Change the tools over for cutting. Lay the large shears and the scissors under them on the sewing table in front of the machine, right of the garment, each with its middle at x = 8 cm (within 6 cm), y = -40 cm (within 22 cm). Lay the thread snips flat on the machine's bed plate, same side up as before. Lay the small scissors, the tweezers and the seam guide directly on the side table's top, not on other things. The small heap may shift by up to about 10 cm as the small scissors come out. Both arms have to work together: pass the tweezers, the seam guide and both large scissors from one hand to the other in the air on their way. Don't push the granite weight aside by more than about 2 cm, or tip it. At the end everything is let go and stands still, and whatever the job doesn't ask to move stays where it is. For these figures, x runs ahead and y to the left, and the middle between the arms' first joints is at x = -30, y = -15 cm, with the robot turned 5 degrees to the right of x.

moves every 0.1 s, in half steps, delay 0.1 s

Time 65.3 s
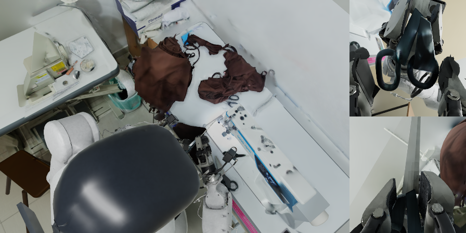C570 R521741320470468590541581542025e528739187 L514750308596484476478405479073e399734273

hold
hold
hold
L499498501500500500522
L499498501500500500522
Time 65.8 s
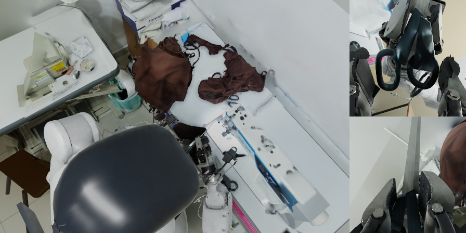C570 R521741320470468590541581542025e528739187 L514750308596484475478405479075e399734273

L499500501499500501517
R499496501 L497504500
R499496501 L486506503
R499496501 L475508506
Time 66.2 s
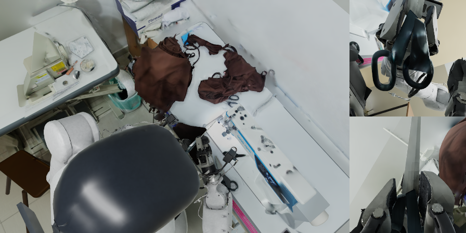C570 R522742320470468590541581542025e529739186 L513750308596484475478405479094e398734273

R506498491 L462512516504500501500
R515498481 L458514523509500503500
R536506457496498493490 L485518547524502512491e482506544
R553514440491498486490 L512518565540504519491e500520564
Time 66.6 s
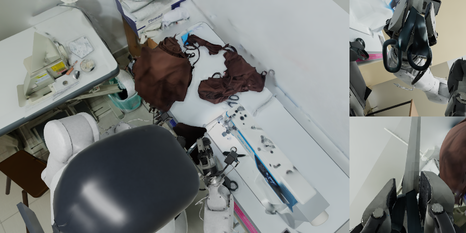C570 R524742317469469590541581542025e530737184 L507752312596487474480406474092e395733277

R571530424481492468490 L531508586551506519485
R576542415474486452490 L538508593556506520489
R586544414472486445490e544438448 L540508597558506520483
R585546415472486445490e533444457 L540508597558506520488
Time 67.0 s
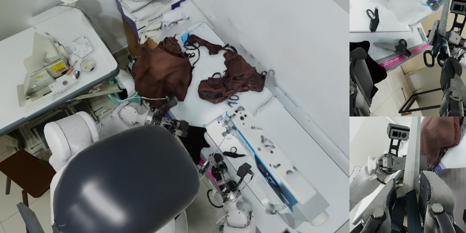C570 R536750301457492590558574534025e539727173 L513756328594513470493420441075e398738292

R586546414471486447490 L540510594556506520484
R588546412471486447490 L543510591553506520489
R586544414471486447490 L547514581548506519484
R586546414471486447490 L551514577546506519488
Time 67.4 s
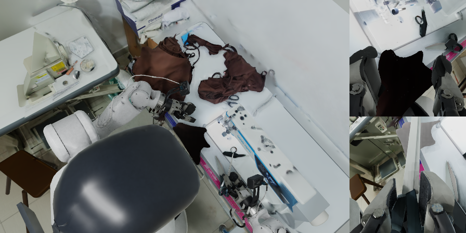C570 R552761283451530582580553528025e545716165 L520760347589540477500449414055e406740309

R586544414471484447490 L558516570543506516486
R586544414471486447490 L563518567541506515491
R586544414472486448490 L580528561538506515492
R580544414472484451490 L596534559536506515495
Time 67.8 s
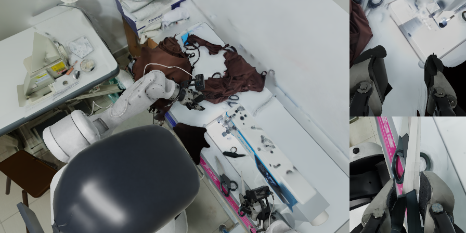C570 R569772264461565565592525530025e547709161 L532765362582557489501480402039e419739322

R571544427475488457490 L608538546528506511493
R560544441481490462490 L614540538524504509495
R532554464490494479490 L602538529520504508495
R511562483496498493490 L590532525516502507500
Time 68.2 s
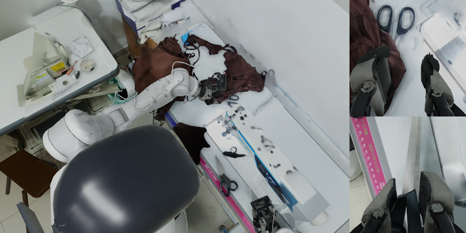C570 R582781251478583551593503536025e547706159 L551773372577564499500500400033e436735330

R500552494 L560524519511500505500
R496534499e509498508 L540512508507502504500
R497522500e513488507 L517506505
R503518494 L506502500
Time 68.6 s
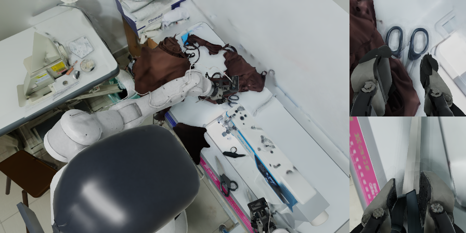C570 R583791249479584550593501537025e547709161 L564778376574567504498509400030e449729334

R506508497
hold
hold
hold
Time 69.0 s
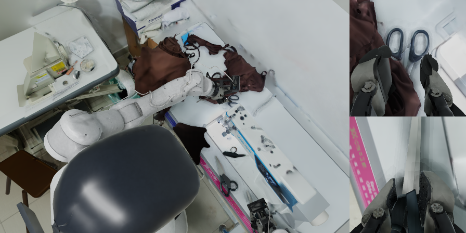C570 R584793248480585549593501537025e547708161 L565778376574567504498509400030e450729334

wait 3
R500500500500500500527 L508506500
R500500500500500500527 L516512501
R501498499500500500521 L528520502500498500500
R501498499500500500505 L538526504
